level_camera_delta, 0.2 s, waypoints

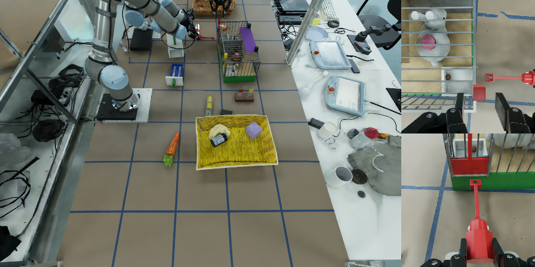R -18 893 1279, 64 77 5, 7 1 -100, 31. L 121 761 1303, 1 98 -21, -100 0 -7, 40. Camera 979, 0 87 50, 100 0 0

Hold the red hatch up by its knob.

R500500501500500500470 L500526494500500500501
